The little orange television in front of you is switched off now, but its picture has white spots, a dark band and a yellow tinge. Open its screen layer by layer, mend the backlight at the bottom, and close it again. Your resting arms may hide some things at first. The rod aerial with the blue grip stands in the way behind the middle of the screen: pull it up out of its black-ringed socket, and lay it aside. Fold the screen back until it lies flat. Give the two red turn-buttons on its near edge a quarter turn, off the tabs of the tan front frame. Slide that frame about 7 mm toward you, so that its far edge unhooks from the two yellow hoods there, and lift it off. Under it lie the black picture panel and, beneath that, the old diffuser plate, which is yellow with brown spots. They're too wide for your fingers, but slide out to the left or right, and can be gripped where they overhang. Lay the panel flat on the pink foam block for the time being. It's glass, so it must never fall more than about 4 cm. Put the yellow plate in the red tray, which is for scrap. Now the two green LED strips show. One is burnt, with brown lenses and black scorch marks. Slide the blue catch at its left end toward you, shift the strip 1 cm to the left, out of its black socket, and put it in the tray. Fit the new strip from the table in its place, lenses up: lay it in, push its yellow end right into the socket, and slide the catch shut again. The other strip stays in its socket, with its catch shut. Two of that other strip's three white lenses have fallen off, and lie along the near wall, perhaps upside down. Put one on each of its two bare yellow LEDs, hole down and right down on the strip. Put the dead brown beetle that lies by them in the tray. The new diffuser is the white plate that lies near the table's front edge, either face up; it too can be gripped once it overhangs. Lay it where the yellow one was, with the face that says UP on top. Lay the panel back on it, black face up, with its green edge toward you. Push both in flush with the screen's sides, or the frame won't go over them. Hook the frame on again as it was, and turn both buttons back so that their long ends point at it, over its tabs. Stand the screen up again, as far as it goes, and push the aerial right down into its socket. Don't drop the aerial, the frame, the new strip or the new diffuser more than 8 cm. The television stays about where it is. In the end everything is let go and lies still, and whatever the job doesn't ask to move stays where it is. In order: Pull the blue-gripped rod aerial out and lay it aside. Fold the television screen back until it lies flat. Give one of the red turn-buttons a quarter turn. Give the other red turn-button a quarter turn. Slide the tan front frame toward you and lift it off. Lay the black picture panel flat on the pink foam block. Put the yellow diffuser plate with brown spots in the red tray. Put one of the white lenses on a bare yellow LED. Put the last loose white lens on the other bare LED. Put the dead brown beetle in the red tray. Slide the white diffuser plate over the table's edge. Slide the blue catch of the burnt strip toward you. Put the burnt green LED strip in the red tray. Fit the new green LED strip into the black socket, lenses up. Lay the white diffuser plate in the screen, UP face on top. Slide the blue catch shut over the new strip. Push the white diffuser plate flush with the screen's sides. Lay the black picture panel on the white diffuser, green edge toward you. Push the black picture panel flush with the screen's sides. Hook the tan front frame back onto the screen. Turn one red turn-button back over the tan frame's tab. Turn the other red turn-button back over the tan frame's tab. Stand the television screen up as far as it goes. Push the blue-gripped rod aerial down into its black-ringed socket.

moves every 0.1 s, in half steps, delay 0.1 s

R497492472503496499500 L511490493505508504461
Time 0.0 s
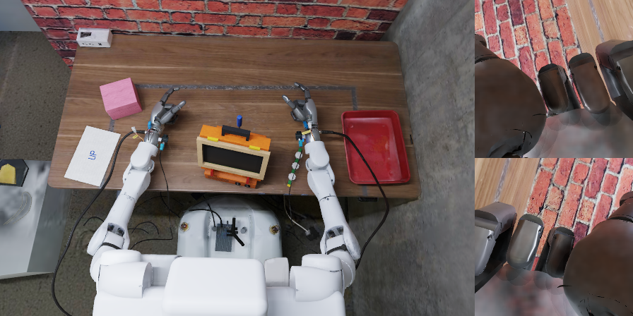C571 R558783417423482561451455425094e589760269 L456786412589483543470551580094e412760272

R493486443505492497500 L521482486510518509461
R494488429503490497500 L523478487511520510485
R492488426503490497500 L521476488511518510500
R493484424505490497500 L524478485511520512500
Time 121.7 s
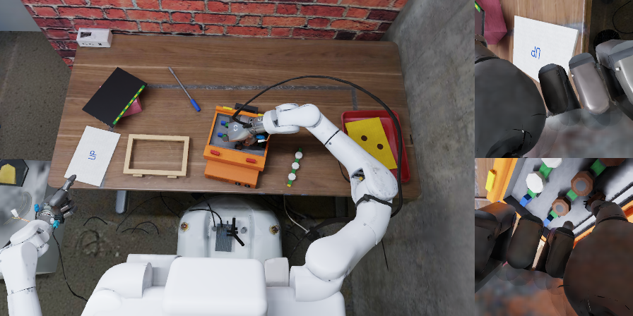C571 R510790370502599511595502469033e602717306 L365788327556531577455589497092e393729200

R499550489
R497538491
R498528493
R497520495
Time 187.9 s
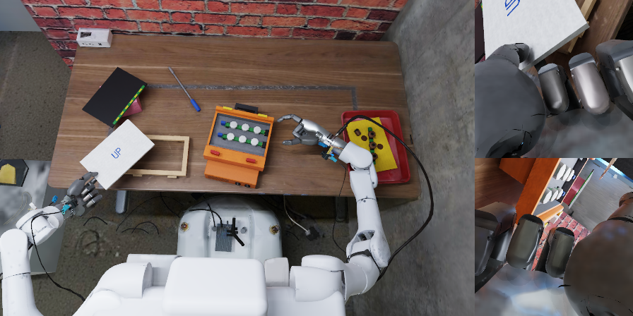C571 R551780373402513484511468406091e605749265 L385784336555511582504599484005e385727209

R513508500482508509500 L547486530500518494498
R517512499479510508500 L560476543500522494498e464470553
R511506499488506505500 L535486528501514498498e472470535
R509506499488506505500 L536492526501512498498
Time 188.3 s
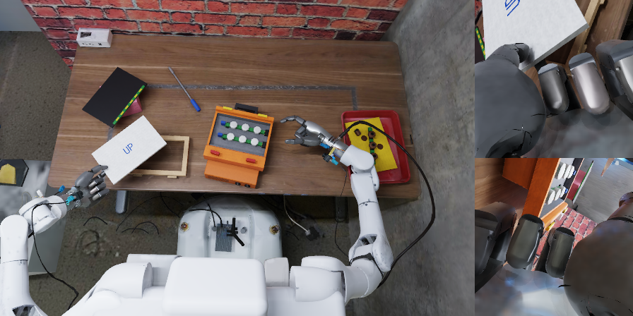C571 R554781373401506489507458409091e607749262 L394780341565509575506599484005e380723216

R510508501480510508500 L547494530500516494498
R515512501478512510500 L559484544502520492498
R509508497486506504500 L536490531501512496498
R509508499486506504500 L539494529501512496498e485478541
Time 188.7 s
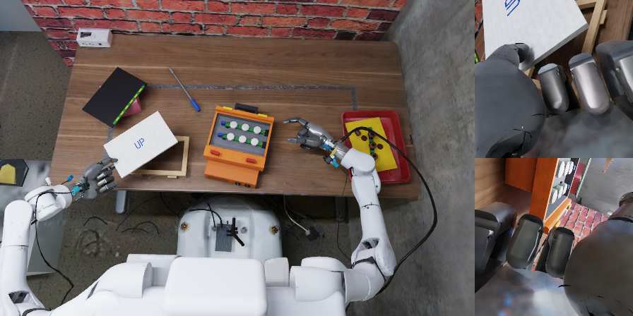C571 R556783373400500495504447415091e608748259 L404778348573505568508598484005e376719226

R510506501483510507500 L550494535503516497498e483474551
R513510500479512508500 L558494542503518497498
R507508498486506504500 L535498528501512498498
R507506498486506504500 L537498529503512499498
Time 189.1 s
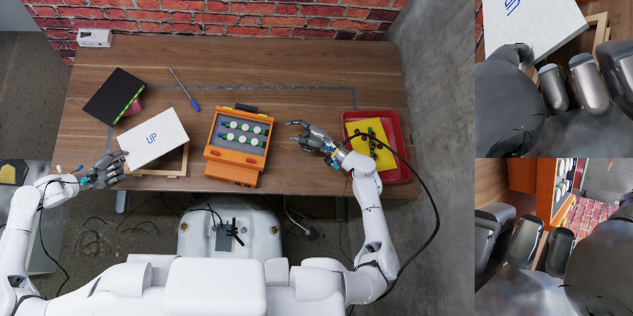C571 R558784374400495501502438422091e610747256 L414777354580502560509598485005e373715235

R508506501481510506500 L551498538505514497498
R511508499479510506500 L564496544505518497498
R507506498486506504500 L537498529503512499498
R506506500486506504500 L536502526504512501498e503508543
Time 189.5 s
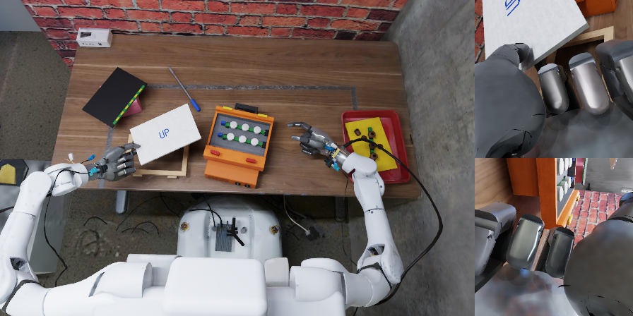C571 R560785374401492508500429429091e611745255 L424776360586498552510599487005e372713246

R508508502482508505500 L548504533504514501498e504510554
R510508503477510505500 L566496543506518500498
R506504500486506504500 L539492534506512500498
R506504500486506504500 L537500529503512503498e509520545
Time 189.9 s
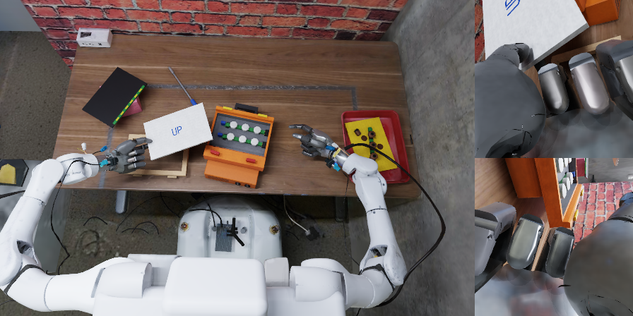C571 R561786374401490514500422438091e613744254 L433776365590497544510599488005e373713254

R506508502482508505500 L551504531503516503498e517550552
R508506502477510505500 L571494542506520500498
R506504500487506502500 L547484536506512500498
R506502500487506502500 L546488532506512502498
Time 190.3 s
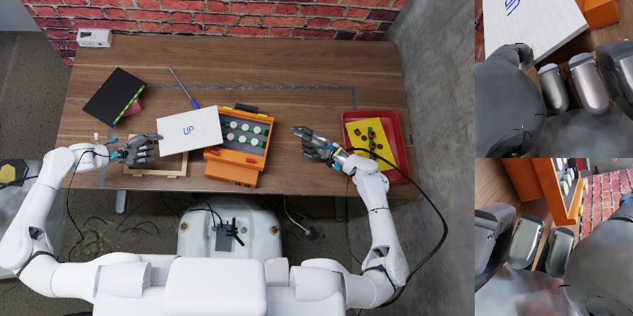C571 R562786375403488520499415448091e614743254 L442778369594498534506599489005e375720264

R506506502480508504500 L557498531504516506498
R505504504476508503500 L573498534505520504498
R503500505487504502500 L550492529506512502498
R504496508487506502500 L548492526503512503498
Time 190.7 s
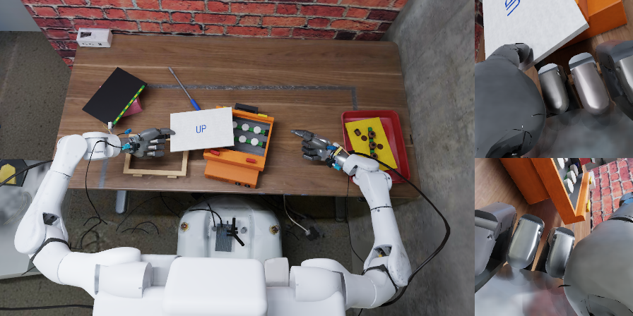C571 R563788375404490526499408460091e614742254 L453779374597501523502600491005e380725274

R504502506480508502500 L558502523502518507498e523494564
R504500506478508503500 L575500529504522508498e530488577
R504494506489504503500 L547496524503514505498
R504494506489504501500 L543496518503512505498
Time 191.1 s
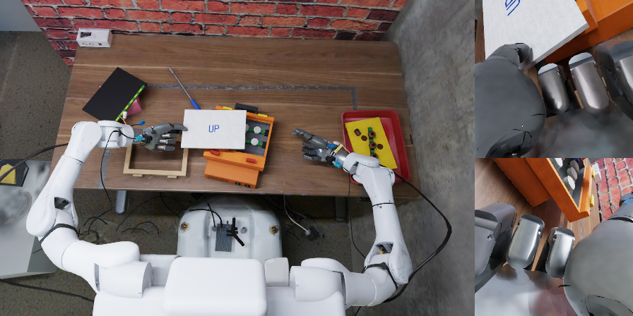C571 R563788375406491532500404472091e615741257 L465779378599505511496600492005e385726286

R504500506485504501500 L543502516501512509498
R504498508485504501500 L550500514500514506498e521480551
R504498508487504500500 L541498515501512504498e515470545
R501500504490502499500 L525500514502508507498
